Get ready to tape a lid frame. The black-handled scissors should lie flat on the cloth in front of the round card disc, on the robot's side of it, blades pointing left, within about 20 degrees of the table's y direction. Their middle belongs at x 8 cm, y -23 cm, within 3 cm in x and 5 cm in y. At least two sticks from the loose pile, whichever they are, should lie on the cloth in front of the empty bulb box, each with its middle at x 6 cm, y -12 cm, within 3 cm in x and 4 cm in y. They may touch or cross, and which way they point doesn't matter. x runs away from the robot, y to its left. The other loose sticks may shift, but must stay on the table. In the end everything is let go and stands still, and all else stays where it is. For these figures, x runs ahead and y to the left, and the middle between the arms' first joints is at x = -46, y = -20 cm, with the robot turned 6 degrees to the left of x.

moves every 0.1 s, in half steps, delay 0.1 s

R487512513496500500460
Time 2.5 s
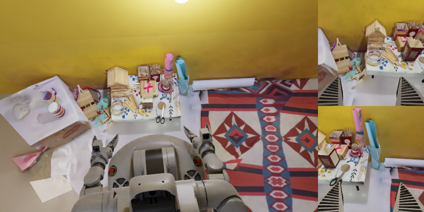C569 R548800335487566574599503515119e547739187 L419802320494563578600498510119e428736173

R473524523494502499460
R453542547488504497478
R437558562484504496500
R424562575482504496500
R418566578482506496500
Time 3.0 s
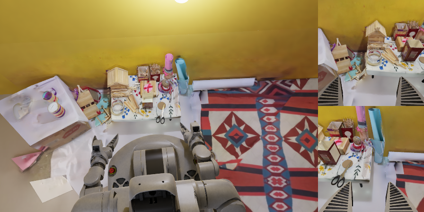C569 R539809341489573568599503513077e543750200 L419802320494563578600498510119e428736173

R410570569484516498500
R403572560484524500500
R393576545484530502500
R387572543485532505500
R390566533485528507500e434478578
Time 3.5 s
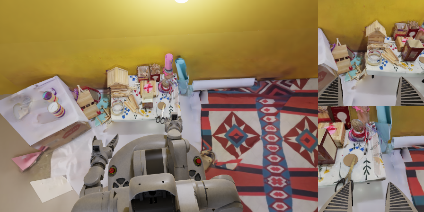C569 R516831355503584554600500494077e516753227 L419802320494563578600498510119e428736173

R403560528487526505500
R445542527492520499500
R460524522496512502500
R478506514
R491498509
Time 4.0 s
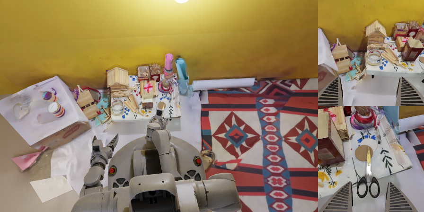C569 R499844359510589545597501477077e507751241 L419802320494563578600498510119e428736173

R496496504
R496498504
R496498504
R496498502
hold
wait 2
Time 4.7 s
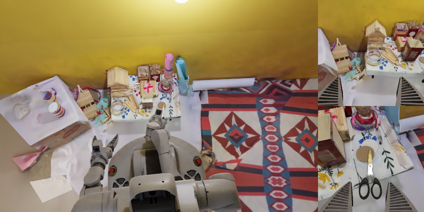C569 R498843360510589545597502476077e507751242 L419802320494563578600498510119e428736173

hold
R500510500500502500500
R500520498500504500500
R500524496500506500500
R502526498
R502524498e519514508
R504520500500502498500e521516508
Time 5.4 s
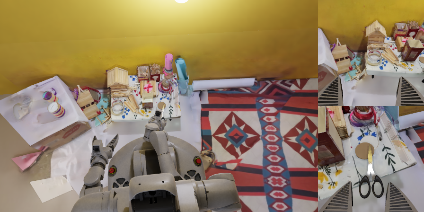C569 R497848359510589545596502473077e507751242 L419802320494563578600498510119e428736173

R510512503
R506508503
R502504502
hold
hold
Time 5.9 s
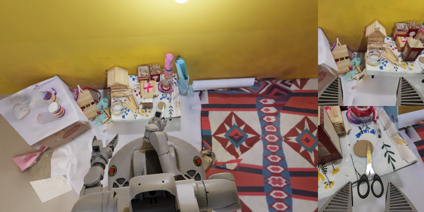C569 R497850359512588545596501472077e510753243 L419802320494563578600498510119e428736173

hold
hold
R500500500500500502467
R500500500500500502467
R502500500500500500485
R502502498500500500494
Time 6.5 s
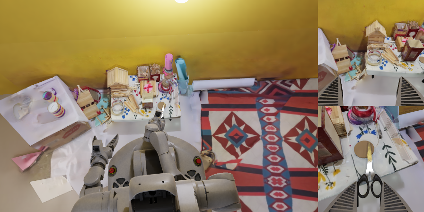C569 R497850359511588545596502473051e510753243 L419802320494563578600498510119e428736173

R502502498500500500495
R502502498500500500495
R502502498498500500495
R510490497498488500504
R519480496500476500500
R530482497500458498500
R530490497500444498500
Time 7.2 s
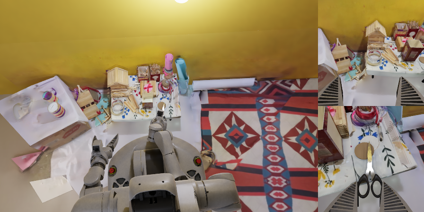C569 R499848360505589546599502484050e517756243 L419802320494563578600498510119e428736173

R542496500500434496500
R548496503502428496500
R556492506502428496500
R561494508503428494500
R561494514503428492500e706452592
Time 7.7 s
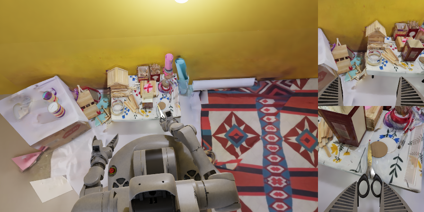C569 R505847358476588540590505543049e554763249 L419802320494563578600498510119e428736173

R562490524505430494500
R562490545507432495500
R554490558509432495500
R530486579508434499500
R512484594506436499500
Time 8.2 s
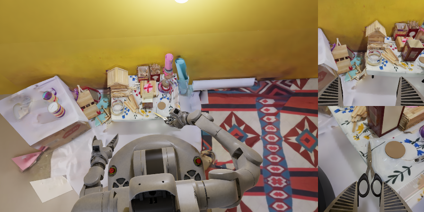C569 R512849360458589518546504589049e587749272 L419802320494563578600498510119e428736173

R497482586506448501500
R491482571506460503500
R487492545504478502500
R489498531504490500500
R491508513
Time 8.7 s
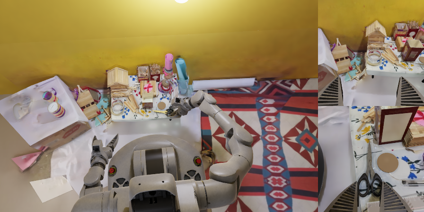C569 R512848374454589504513502599049e579744290 L419802320494563578600498510119e428736173

R493512507
R496508504
R496502502
hold
hold
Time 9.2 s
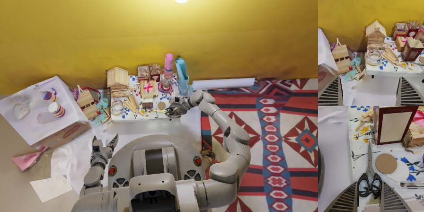C569 R511850375454589504512502599049e576744292 L419802320494563578600498510119e428736173

R498502500500500500523
R498502500500500500523
R500500500500500500514
hold
R498478500
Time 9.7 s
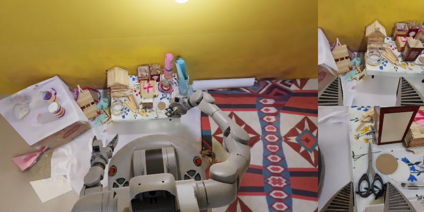C569 R511850375454589504512502599071e577744292 L419802320494563578600498510119e428736173

R496460498
R455464483502518502500
R415478469502534504500
R385496444497542506500
R371500443497546506500
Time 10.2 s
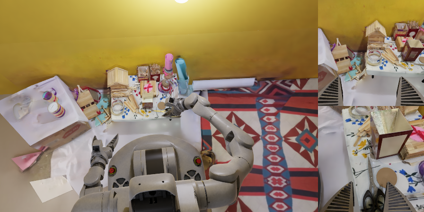C569 R502843374453588512523499597071e580745288 L419802320494563578600498510119e428736173

R358504453497546506500
R351508465497546508500
R355508481497542508500e341552439
R363510488497540508500e337530443
R401510490497530508500
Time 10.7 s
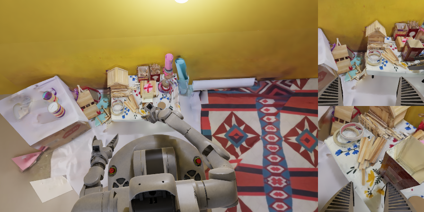C569 R469843371460585534563498578071e553759274 L419802320494563578600498510119e428736173

R431506489497518506500
R472504497498510502500
R488500499
R504502500
R508504501
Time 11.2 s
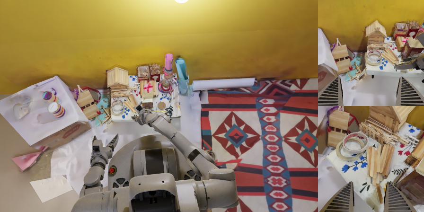C569 R456843370461584538571501570071e537760269 L419802320494563578600498510119e428736173

R508504501
R506504501
R504504500
hold
hold
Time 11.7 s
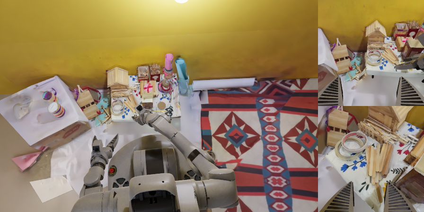C569 R457844370462584538572501570071e537760269 L419802320494563578600498510119e428736173

hold
hold
R497508512500500500468
R493516525500502500468
R484514539502502502485
R478512542
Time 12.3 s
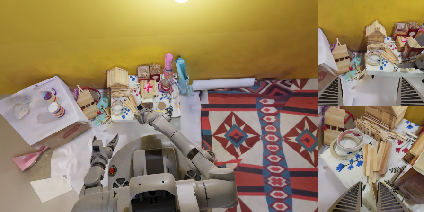C569 R458847372463585538573502568036e535759271 L419802320494563578600498510119e428736173

R483510530
R486508519
R489506509
R489502505
R490500501
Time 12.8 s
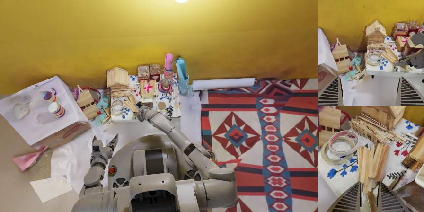C569 R456851378463584538574502568037e532757275 L419802320494563578600498510119e428736173

R492500501
R492498501
R492498499
R494498499
R494498499
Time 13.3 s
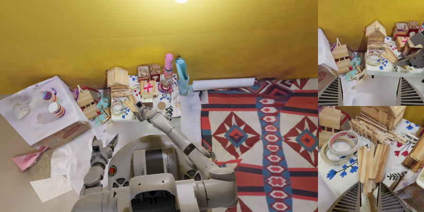C569 R456851378462584539573502568037e532757275 L419802320494563578600498510119e428736173

R496498500
hold
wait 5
R500498502500502500495
R500500502500502500495
R502500502500502500495
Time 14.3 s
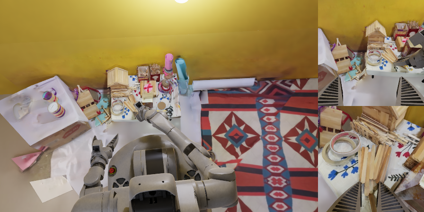C569 R455851378462584538573502568034e532757275 L419802320494563578600498510119e428736173

R504502504500500498495
R504502504500500498495
R502500502500500500495
R498500498500500500495
R498500498500500500495
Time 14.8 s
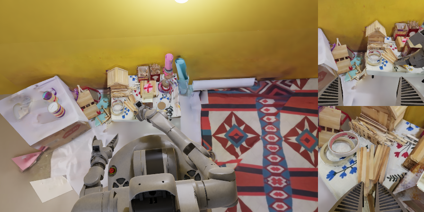C569 R455851379463584539573501568026e531757276 L419802320494563578600498510119e428736173

R498500498500500500495
R498500498500500500495
R498500498500500500495
R500500500500500500495
R500500500500500500509
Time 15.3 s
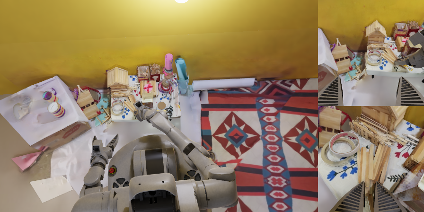C569 R455851378462584539573501568021e531757276 L419802320494563578600498510119e428736173

R500500500
hold
R511498487
R523496476
R538500464
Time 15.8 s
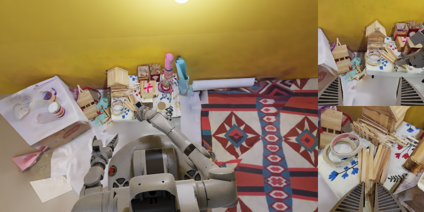C569 R455849377462584539573501569021e533758274 L419802320494563578600498510119e428736173

R542500460
R550500449
R554500441
R547504451
R536506463
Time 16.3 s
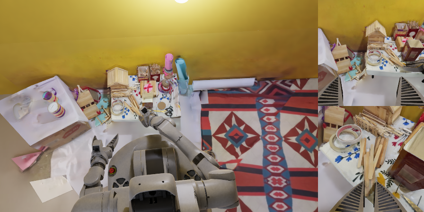C569 R465848367462584539573501569021e543762265 L419802320494563578600498510119e428736173

R520504482
R511504493
R506504499
R504502498
hold
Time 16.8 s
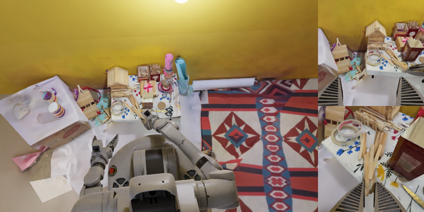C569 R468848364462584539573501569021e546763261 L419802320494563578600498510119e428736173

hold
hold
hold
R514500503500490500500
R525500507500482500500
R546496519502466500500
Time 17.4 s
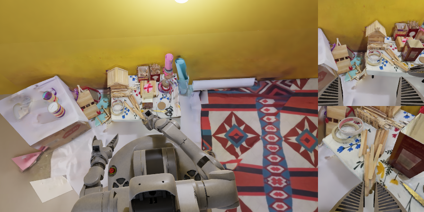C569 R470849363461585536570502571021e550763263 L419802320494563578600498510119e428736173

R556494524502456500500
R565498533504462498500
R555498534504470496500
R532500521504484498500
R516502518504494498500
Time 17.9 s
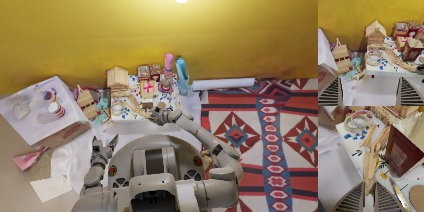C569 R480849366451584523547502588021e567757275 L419802320494563578600498510119e428736173

R504508504
R500512502
R498508500
R496502500
R496500500
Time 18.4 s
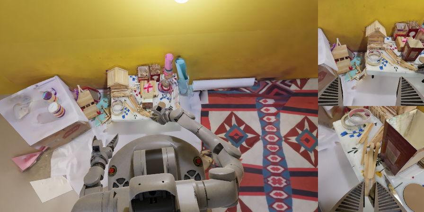C569 R482851367452584523546501589021e568757276 L419802320494563578600498510119e428736173

R496500498
R496502498
R496502500
hold
hold
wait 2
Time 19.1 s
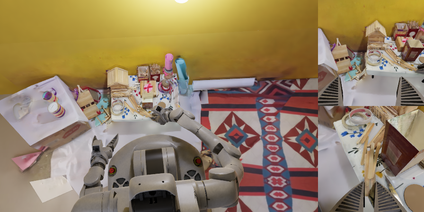C569 R482851367452584523545501589021e567757276 L419802320494563578600498510119e428736173

hold
hold
hold
hold
hold
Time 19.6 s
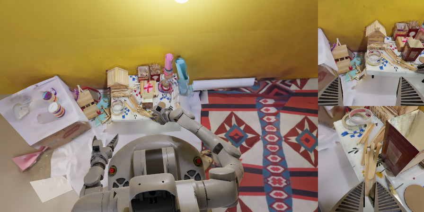C569 R482851367452584523545501589021e567757276 L419802320494563578600498510119e428736173

R500498500500500500514
R500498500500500500513
R500498500500500500507
hold
R504484496
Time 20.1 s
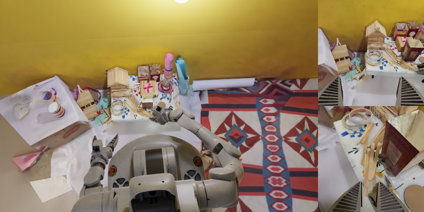C569 R481851367451584523545501589033e568756276 L419802320494563578600498510119e428736173

R509472495
R522466486
R528464479
R546456463
R559448450
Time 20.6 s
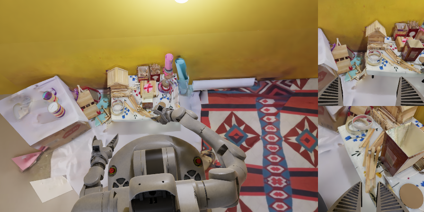C569 R484843366451584524544500590033e572755275 L419802320494563578600498510119e428736173

R566452444
R562458448
R548472461
R535484471
R520494484
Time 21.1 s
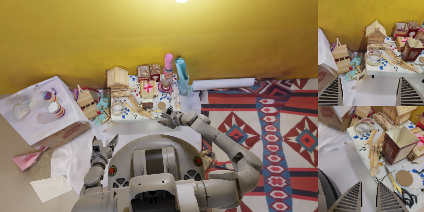C569 R496830355451584523544501590033e587751266 L419802320494563578600498510119e428736173

R511500493
R504502498
R504500500
R504500500
hold
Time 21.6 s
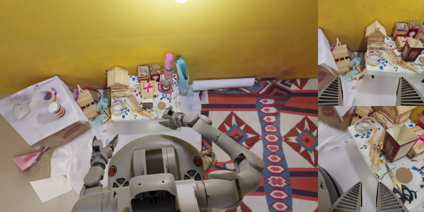C569 R498829354451584523544501590033e589750265 L419802320494563578600498510119e428736173

hold
hold
hold
hold
hold
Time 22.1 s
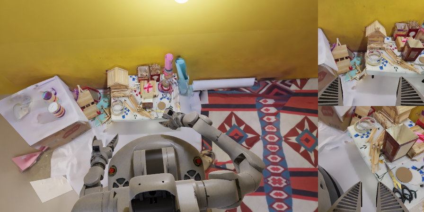C569 R498829354451584523545501589033e589750265 L419802320494563578600498510119e428736173

hold
hold
hold
hold
hold
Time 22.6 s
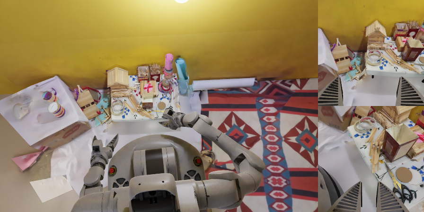C569 R498829354451584523545501589033e589750265 L419802320494563578600498510119e428736173

hold
hold
hold
hold
hold
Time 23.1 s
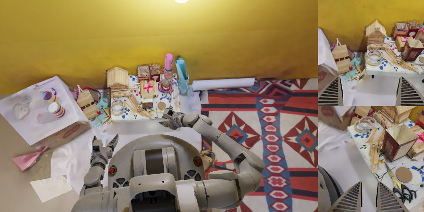C569 R498829354451584523545501589033e589750265 L419802320494563578600498510119e428736173

done
